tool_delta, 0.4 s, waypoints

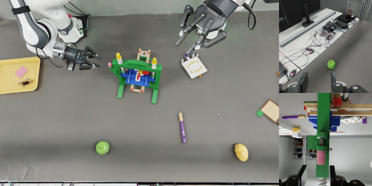R -250 789 447, 95 26 -17, 18 0 98, 36. L 113 418 280, -61 57 -55, -67 1 75, 35. Camera 1061, -4 95 32, 100 4 0

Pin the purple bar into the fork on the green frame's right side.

R500500500500500500501 L449499576532496483501
